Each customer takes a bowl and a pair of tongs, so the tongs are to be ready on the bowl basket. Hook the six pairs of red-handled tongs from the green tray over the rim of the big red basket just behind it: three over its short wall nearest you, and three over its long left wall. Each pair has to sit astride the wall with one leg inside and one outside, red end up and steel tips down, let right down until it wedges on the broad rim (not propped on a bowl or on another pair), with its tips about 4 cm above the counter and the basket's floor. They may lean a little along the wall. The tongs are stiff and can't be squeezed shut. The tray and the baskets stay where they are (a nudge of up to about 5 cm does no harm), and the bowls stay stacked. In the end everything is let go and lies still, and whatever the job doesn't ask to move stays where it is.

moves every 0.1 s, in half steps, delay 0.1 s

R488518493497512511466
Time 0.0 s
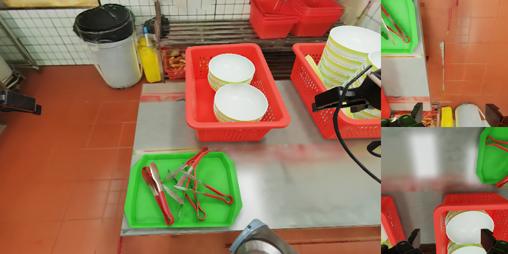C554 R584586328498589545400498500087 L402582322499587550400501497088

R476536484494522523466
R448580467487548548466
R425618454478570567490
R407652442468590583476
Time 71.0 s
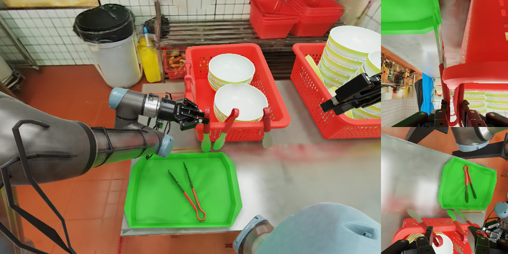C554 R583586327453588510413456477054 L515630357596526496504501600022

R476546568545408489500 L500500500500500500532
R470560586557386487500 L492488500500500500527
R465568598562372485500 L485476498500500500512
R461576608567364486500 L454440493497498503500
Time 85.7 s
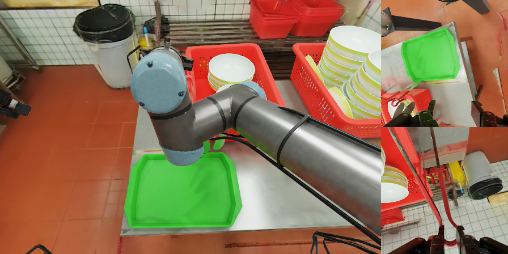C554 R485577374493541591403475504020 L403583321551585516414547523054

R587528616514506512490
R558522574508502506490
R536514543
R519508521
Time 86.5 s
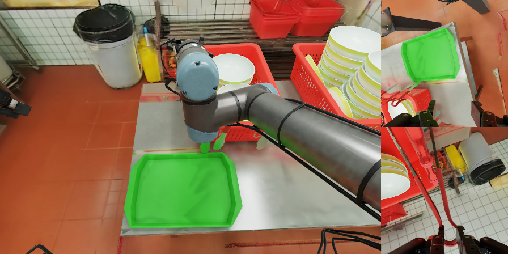C554 R497581392493533594406466505020 L403583321551585516414547523054

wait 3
R498512499502500499490
R498524501504500501490
R498562499
R498598499506500500490
R498630499
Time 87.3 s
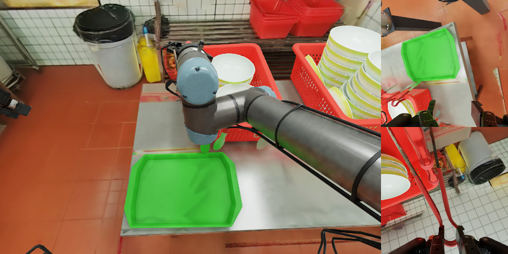C554 R497584392493532594406466505020 L403583321551585516414547523054

R499654498
R499656498
R499652498
R501634498
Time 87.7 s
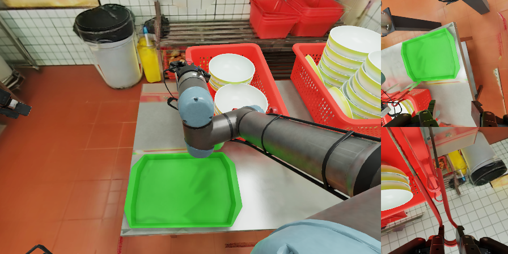C554 R497601392493530595406466504020 L403583321551585516414547523054

R501616498
R501594498
R499576498
R500556500
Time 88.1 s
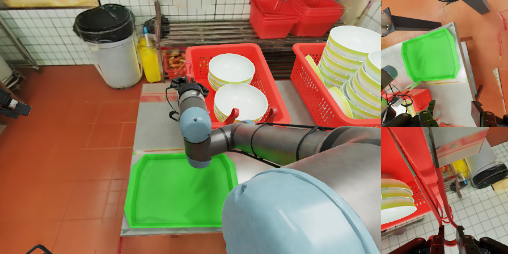C554 R497616392493530595406466504020 L403583321551585516414547523054

R500540500
R500524500
R499514498
R499508498
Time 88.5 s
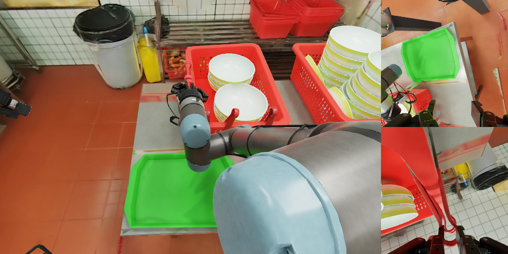C554 R497621392493530595406466504020 L403583321551585516414547523054

R499504498
hold
hold
hold
R500500500500500500535
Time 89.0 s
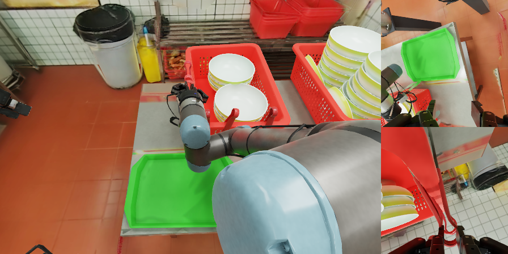C554 R497622392493530595406466504021 L403583321551585516414547523054

R500500500500500500535
R500500500500500500536
R500500500500500500536
R504486493500500500531
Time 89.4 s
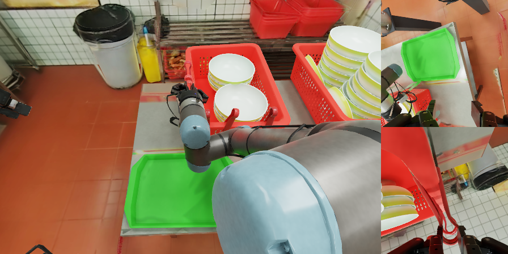C554 R497622392493530595406466504024 L403583321551585516414547523054

R509474487500500500515
R539442471494484500500
R571412458487470500500
R609398453481450499500
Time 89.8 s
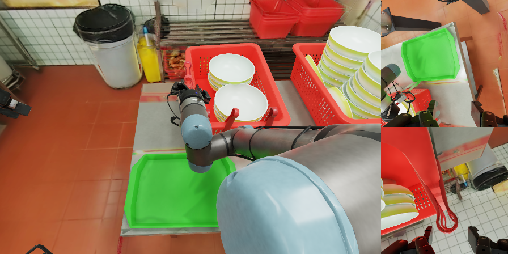C554 R499619390492531595406466503056 L403583321551585516414547523054

R639392448477436499500
R662400447477424499500
R676406447477418499500
R675418449480420502500
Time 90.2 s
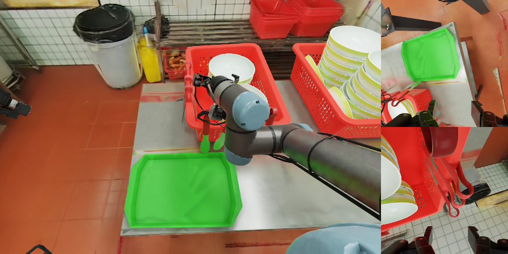C554 R514607386470541586407467483055 L403583321551585516414547523054

R670426453482424503500
R655434460485432507500
R642442466490440507500
R631452471492446509500
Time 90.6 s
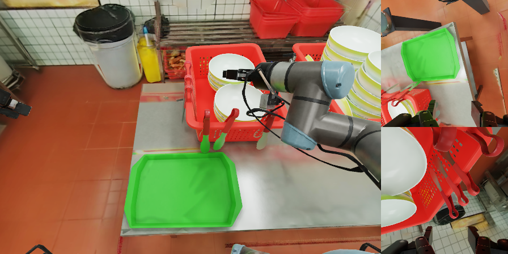C554 R534600381445549567417465458055 L403583321551585516414547523054

R625458473492450509500
R624466475494450508500
R628470474494450508500
R638480471492448509500
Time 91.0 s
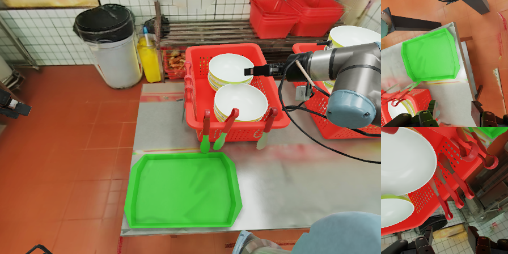C554 R549596378431550552428461443055 L403583321551585516414547523054

R647488468493446511500
R634494468495452510500
R622500468495460510500
R588498473496470507500
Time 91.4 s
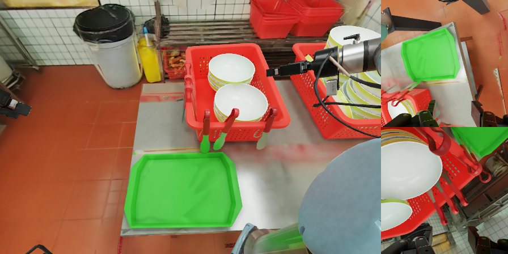C554 R564596376421550536441457432055 L403583321551585516414547523054

R555498481497482505500
R530498489499490502500
R515498495
R508498498
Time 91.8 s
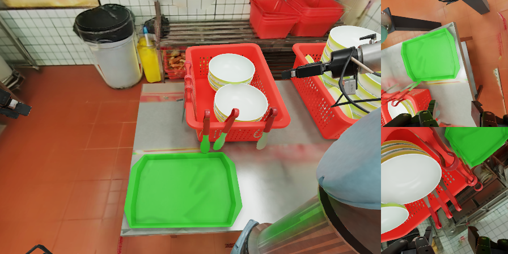C554 R572596373417548528449455427055 L403583321551585516414547523054

R504498499
hold
hold
hold
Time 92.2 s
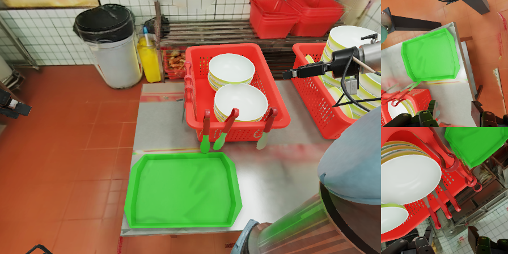C554 R573595373417548527450455426055 L403583321551585516414547523054

hold
hold
hold
hold
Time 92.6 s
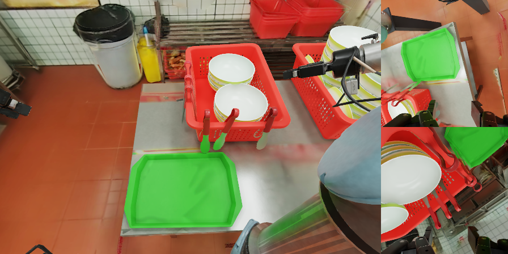C554 R573595373417548527450455426055 L403583321551585516414547523054

hold
hold
hold
hold
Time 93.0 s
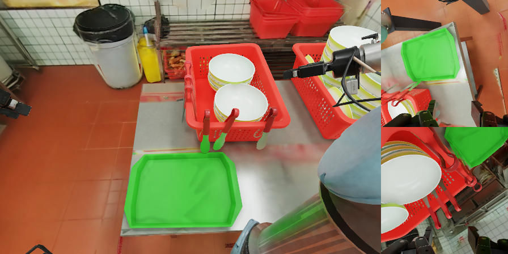C554 R573595373417548527450455426055 L403583321551585516414547523054

hold
hold
hold
hold
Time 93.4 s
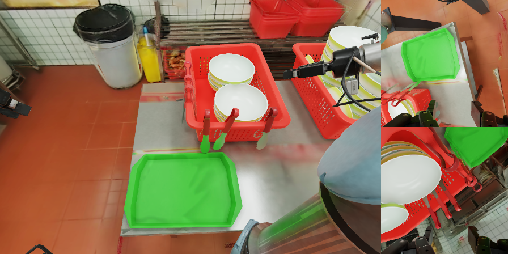C554 R573595373417548527450455426055 L403583321551585516414547523054

done
